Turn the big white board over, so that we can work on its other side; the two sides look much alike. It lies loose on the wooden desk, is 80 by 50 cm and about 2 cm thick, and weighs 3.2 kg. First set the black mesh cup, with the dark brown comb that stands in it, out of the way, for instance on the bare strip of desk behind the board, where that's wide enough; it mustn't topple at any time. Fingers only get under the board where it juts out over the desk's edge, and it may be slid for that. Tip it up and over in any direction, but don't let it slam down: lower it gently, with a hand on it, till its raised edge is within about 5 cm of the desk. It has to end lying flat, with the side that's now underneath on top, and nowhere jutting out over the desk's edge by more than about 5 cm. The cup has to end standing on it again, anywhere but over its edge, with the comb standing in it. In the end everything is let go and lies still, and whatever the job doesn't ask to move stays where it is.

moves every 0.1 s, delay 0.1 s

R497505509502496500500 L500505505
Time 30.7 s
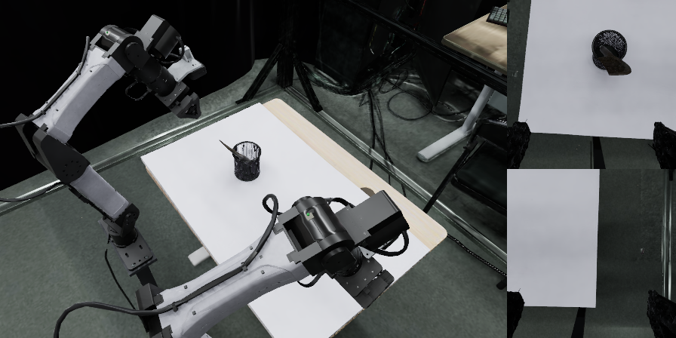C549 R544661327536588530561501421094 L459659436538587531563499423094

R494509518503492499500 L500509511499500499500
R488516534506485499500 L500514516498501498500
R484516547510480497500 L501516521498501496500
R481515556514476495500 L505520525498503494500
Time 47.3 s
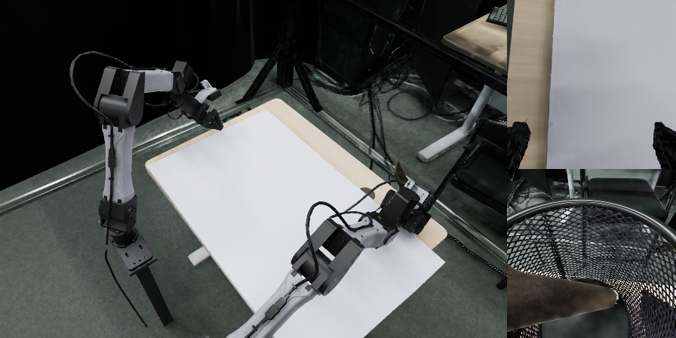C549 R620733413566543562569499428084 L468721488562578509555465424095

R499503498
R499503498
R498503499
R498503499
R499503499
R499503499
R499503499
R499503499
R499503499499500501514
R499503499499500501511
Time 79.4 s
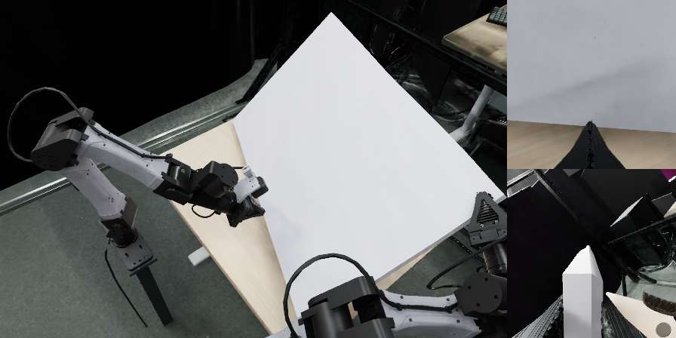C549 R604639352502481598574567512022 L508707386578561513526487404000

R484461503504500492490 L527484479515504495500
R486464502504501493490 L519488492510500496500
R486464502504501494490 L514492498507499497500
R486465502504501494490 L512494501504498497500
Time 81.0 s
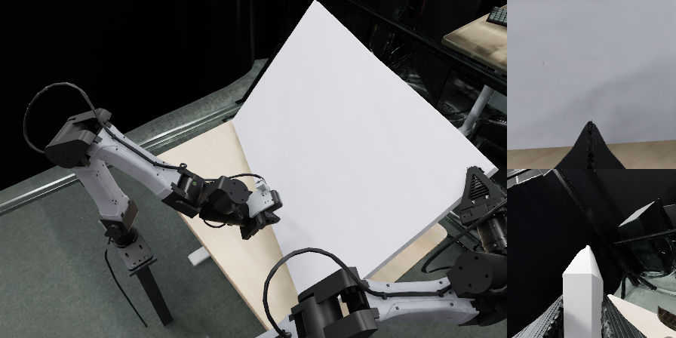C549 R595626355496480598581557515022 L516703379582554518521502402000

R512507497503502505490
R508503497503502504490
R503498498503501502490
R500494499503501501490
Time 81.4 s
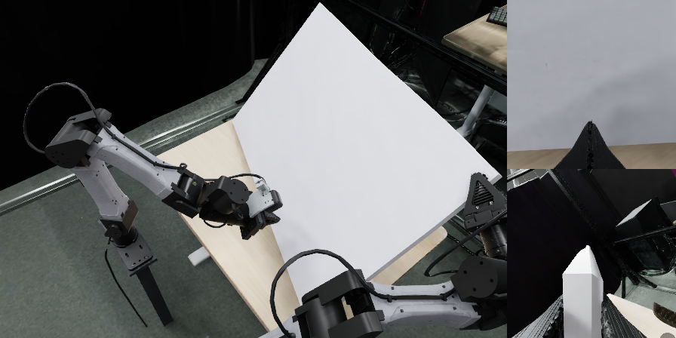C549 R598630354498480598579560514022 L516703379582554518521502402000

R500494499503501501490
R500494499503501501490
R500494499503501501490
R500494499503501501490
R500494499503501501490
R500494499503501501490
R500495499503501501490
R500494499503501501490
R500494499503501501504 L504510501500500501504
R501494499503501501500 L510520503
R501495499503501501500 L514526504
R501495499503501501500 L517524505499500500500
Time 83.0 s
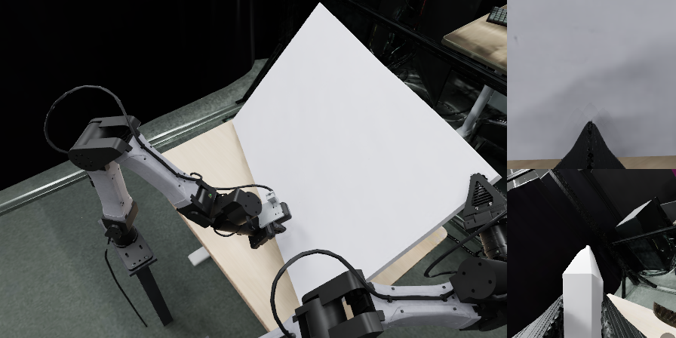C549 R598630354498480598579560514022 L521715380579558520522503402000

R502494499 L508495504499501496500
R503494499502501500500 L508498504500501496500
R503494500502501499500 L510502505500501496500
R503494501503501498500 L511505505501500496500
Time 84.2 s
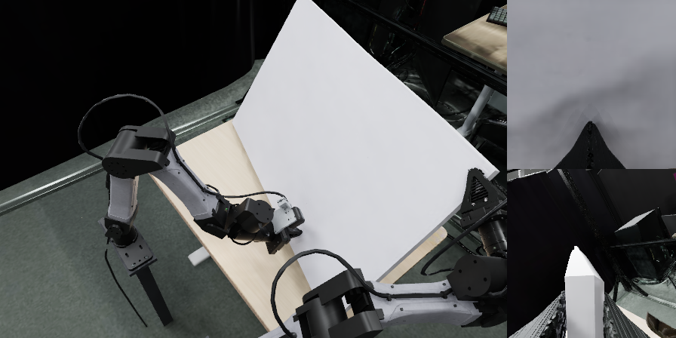C549 R596627355496478598587547514025 L533721381585547522525500403000

R511499504501502496500 L521507512504499490500
R511501504501501496504 L520507512504499490500
R511501504501501496500 L519506513504498491500
R511502503500501496500 L519506514504498491500
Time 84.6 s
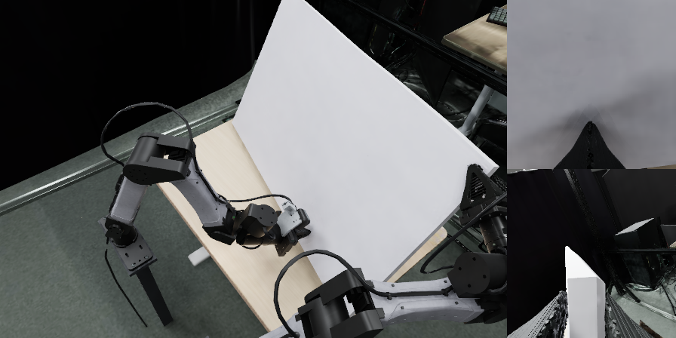C549 R596625356494477597591538514027 L539723383589538525527500404000

R510502503500502496500 L518506514505498492500
R510502503500502495504 L518506515505498491500
R510503503500502495500 L518505516505498492500
R510503503500502495500 L517504516504498494500
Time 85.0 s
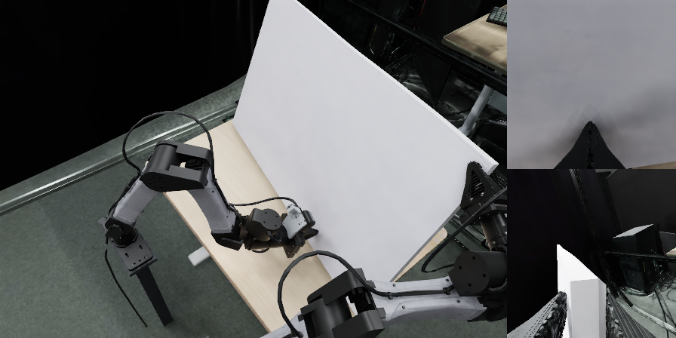C549 R596623356493477597595529514029 L545726385591529528529499404000

R510504503501502496504 L516503517504498495500
R511505503501503496500 L516504517504497496500
R511507503500503495500 L517504518504497497500
R511508503500503495500 L517504519503497499500
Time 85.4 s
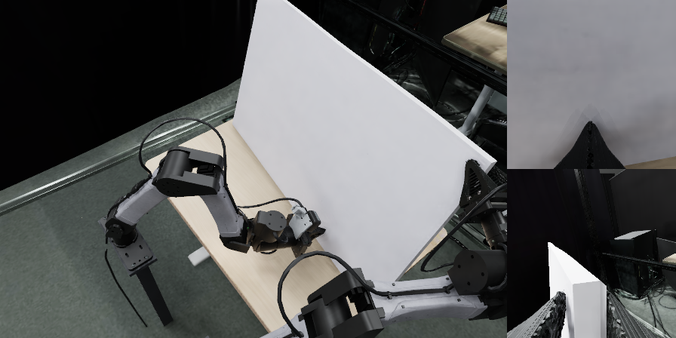C549 R595622356492477597597521513031 L550727387592524530531499405000

R510508503499503495504 L516504519503497500500
R510509503498503494500 L516504519503497500500
R509510502499503494500 L516504520503497500500
R508511502499504494500 L516504520503497501500
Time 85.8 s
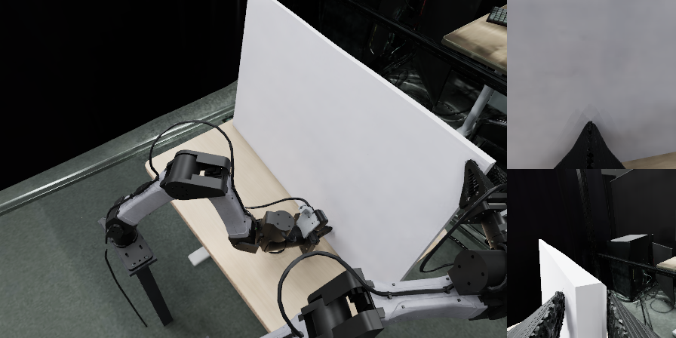C549 R595622356492477597598513511033 L555728389592522532533499406000

R508512502499504493504 L515504521503497501500
R507512501499505493500 L516504521502497501500
R503507501499505491500 L515503522502496501500
R502510501498505490500 L516504524502496501500
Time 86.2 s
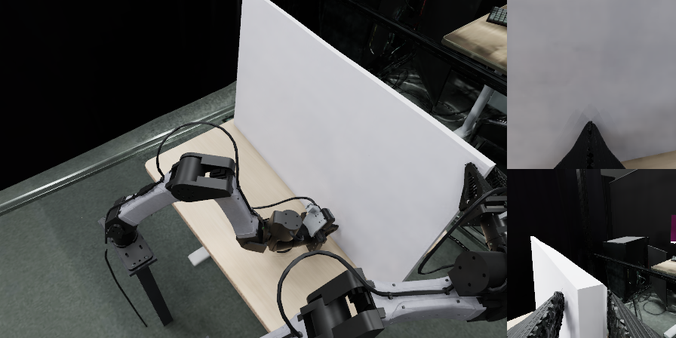C549 R596624356493477597599508509034 L560729391591522534535499406000

R504511501498504492500 L513504523502496502500
R505512501498503493504 L510505522502497502500
R507513502498503496500 L505505519502498502500
R507512502498503497500 L502505517502498502500
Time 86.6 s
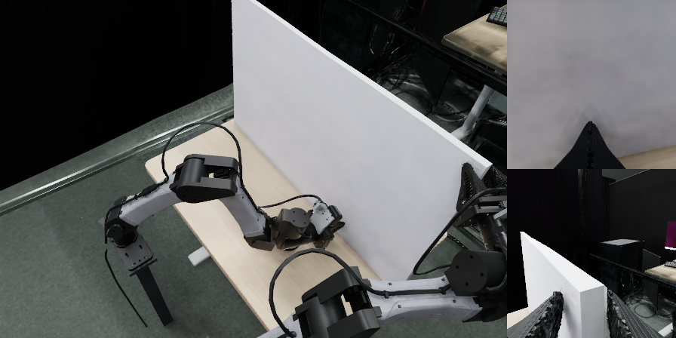C549 R594623356494477597600501507035 L564729393591521536537499407000

R507513502498502498500 L493504514502498502500
R507512502498502498500 L486502510502498502500
R507512502498501498500 L477500507502498502500
R506511502498501498500 L469497502502499502500
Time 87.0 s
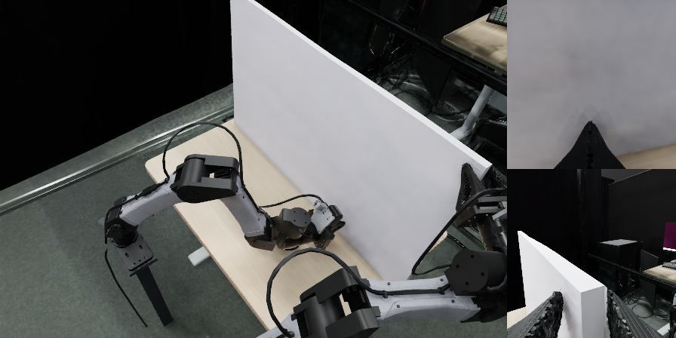C549 R595624356495477597600500506036 L563730394591523536537500407000

R506511502 L477488502
R506511501 L489476503502498495500
R505511501 L498472504501498493500
R504510501 L497477504502498495500
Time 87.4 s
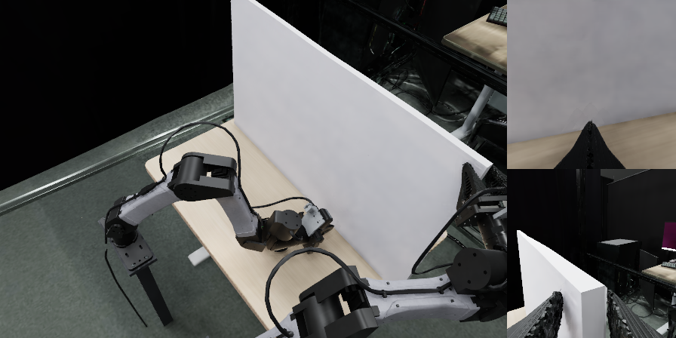C549 R595624356495478597600500505036 L557734394589526537538502407000

R504510501 L497480504502499496500
R504510500 L497480503502499496500
R503510500 L497483503501499497500
R502510501 L498490503
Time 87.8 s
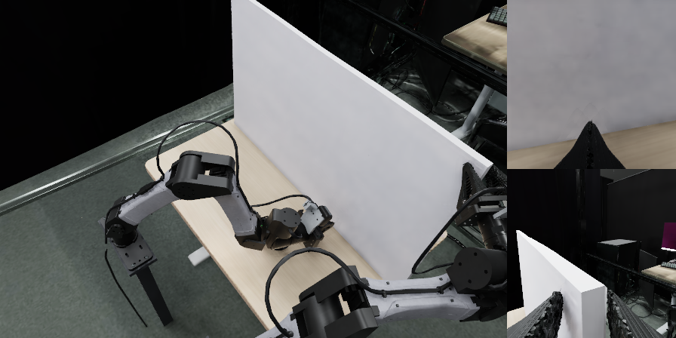C549 R595624356495478597600500505036 L557730395590523537538501408000

R502509501 L498498502
R502509501 L498504501
R502509501 L498505501
R502509501 L499503501
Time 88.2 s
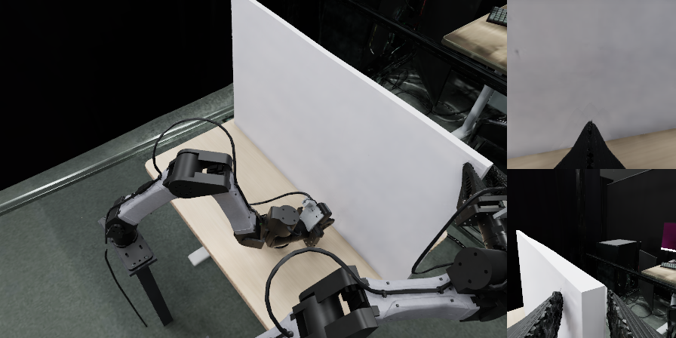C549 R595624356495477597600500505036 L557728395590522538539501408000

R502509501 L500503501
R502508501 L500503500
R502508501 L500503500
R502508501 L500503500
R502508501 L500503500
R502508501 L500503500
R502508501 L500502500
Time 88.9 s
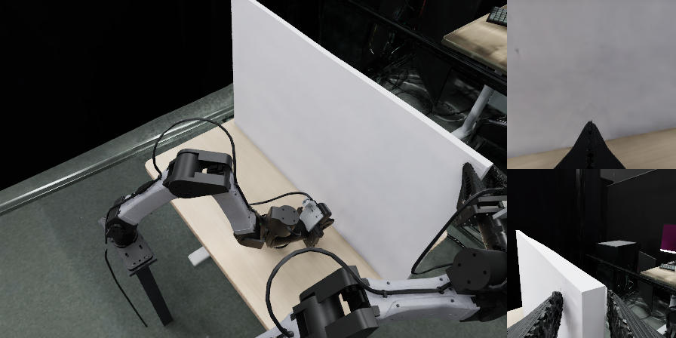C549 R595624356495477597600499504036 L557728395590522538539501408000

R502508501 L500502500
R502507501 L500502500
R502507501 L500502499
R501507501 L500502500
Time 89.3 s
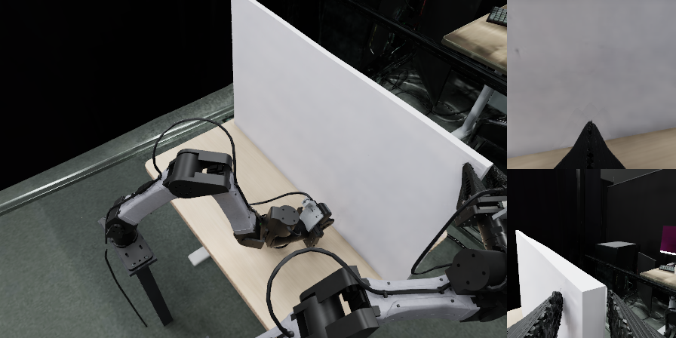C549 R595624356495476597600498504036 L557728395590522538539501408000

R501507502
R501507502
R502507501
R502507501
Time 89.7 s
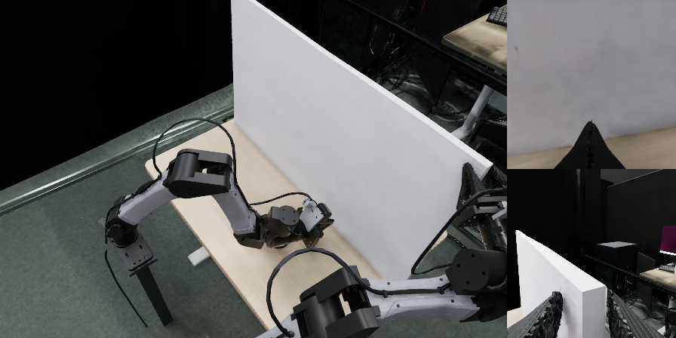C549 R595624356495476597600498504036 L557728395590523538539501408000

R502506501
R501506501
R501506501
R501506501 L493490495502502501540
R501507502 L485481491505503502540
R501506502 L471464484509506505540
R502507501 L465448476512508505540
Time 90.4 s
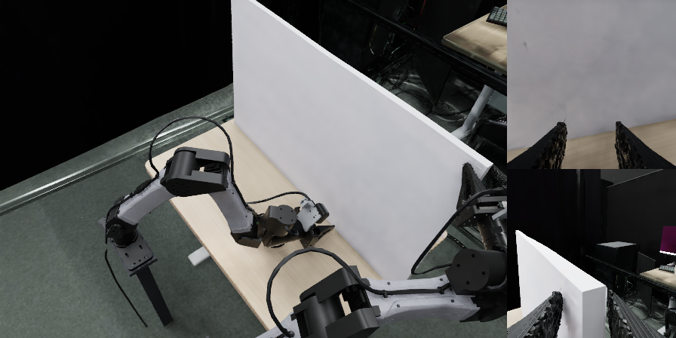C549 R595624356495476597600498504036 L553727395589525538538504408043

R502506501 L467437477517509507540
R502506501 L471436483521509510528
R501506502 L478445497526507514512
R501506501 L482454505529506518500
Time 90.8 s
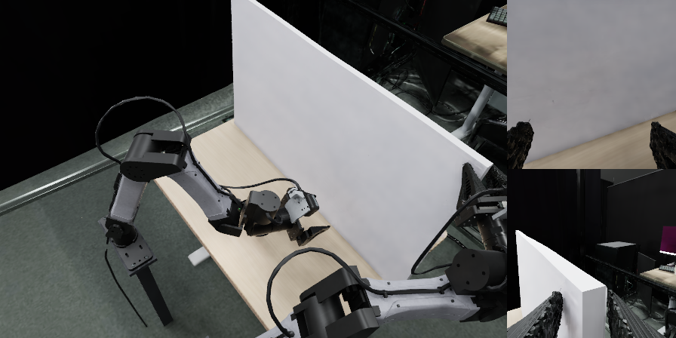C549 R595624356495476597600498504036 L544703389592521533529519406092

R501506501 L486462508531505520500
R502506501 L489460510532505521500
R501506502 L492451511532506518500
R501506502 L491445513532506517500
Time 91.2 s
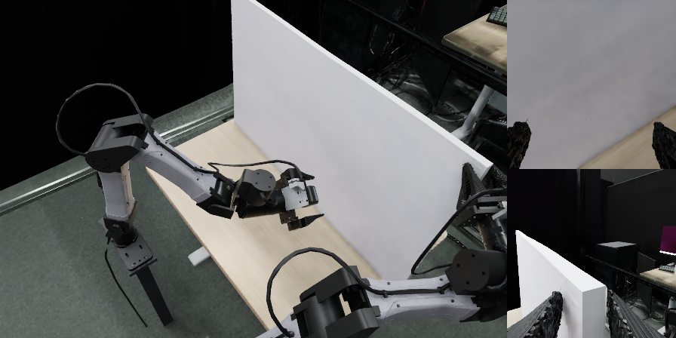C549 R595624356495476597600498504036 L540690389591525533520544412094

R502507501 L490444515532505517500
R502506501 L490446516532505518500
R502506501 L489447515533505518500
R501506501 L488448516533505518500
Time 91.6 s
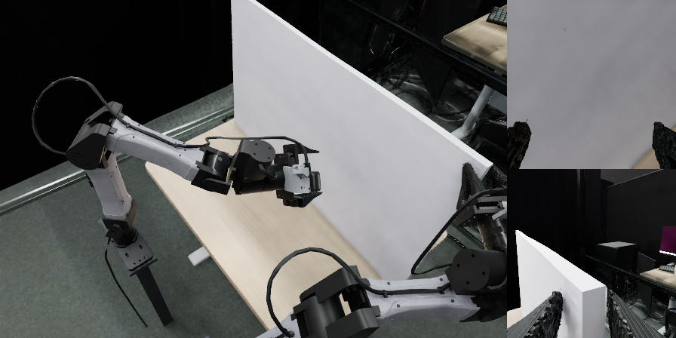C549 R595624356495476597600498504036 L539668392590526535506572431094

R502507501 L487447517533505518500
R501506502 L487445517532505517500
R499506501 L487444517532505517500
R497506499497501500500 L486445516532505517500
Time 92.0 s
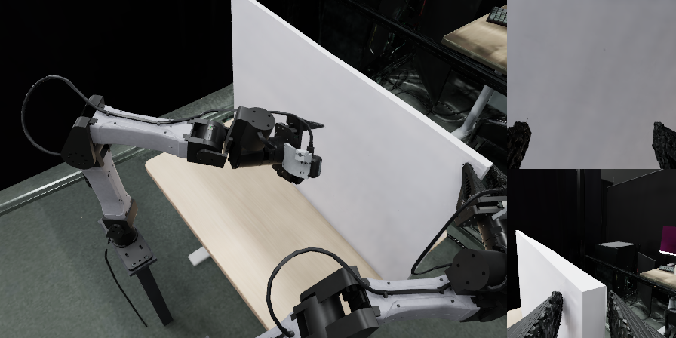C549 R595624356495476597600498504036 L537650395589527537491590456094

R494506497497502500500 L489452516528504516500
R490506496497502500504 L494461516524503515500
R485505494497502500500 L505478518517501513500
R482504493496502501500 L517493518512501512500
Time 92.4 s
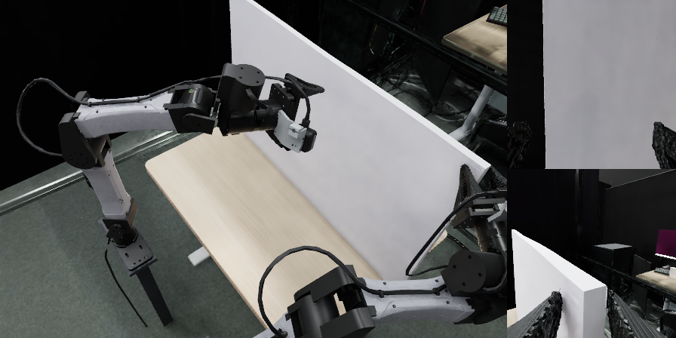C549 R594624355498475597600494501037 L533628399589523540483597481094

R479505491496502501500 L523503517507500511500
R479505491496502501500 L524503515504501509500
R478505491495502500500 L516503509502501506500
R478506491495502500500 L510504504500502504500
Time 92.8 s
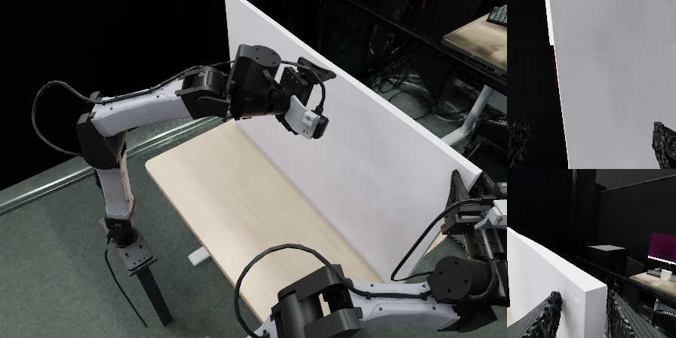C549 R589624351501474597599490496038 L538624405586526544477597488094

R478506491495501500500 L506507500500502503500
R478507491494501500504 L507507500500502502500
R480507492494501501500 L508506500
R482507493494501501500 L508506500
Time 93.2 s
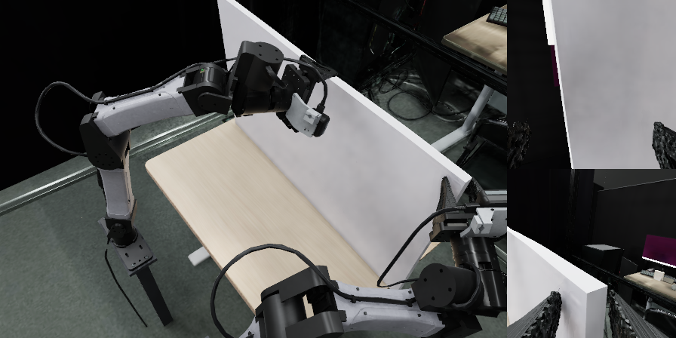C549 R584624348504475597599486492038 L538624405586527544475596489094

R487506497495499503500 L507505500
R491506499495498504500 L505503501
R493505501495498504500 L502499500
R493505501495498505500 L500497500
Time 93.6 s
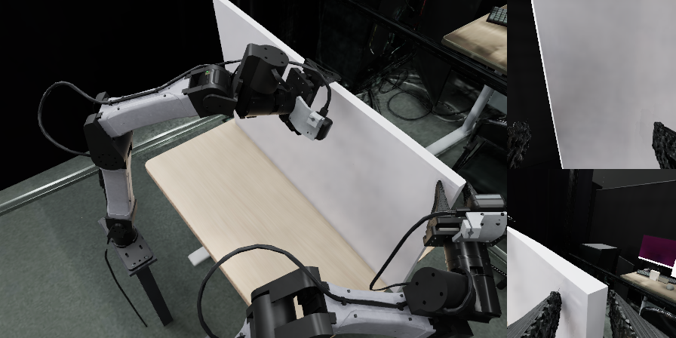C549 R581624346506475597598484490038 L540627405586529543473596489094

R493505501495498505500 L500497500
R493505501495498505500
R493505501495498505500
R493505501495498505500
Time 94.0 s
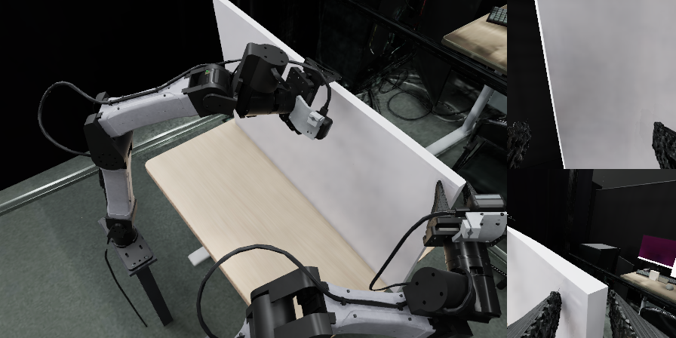C549 R581624346506475597598484490038 L540626405586529542473596489094

R493505501495498505500
R493505501495497505500
R493505501495497505500
R493505501495497505500
R493505501495497505500
R493505501495497505500
R493505501495497505500
R493505501495497505540
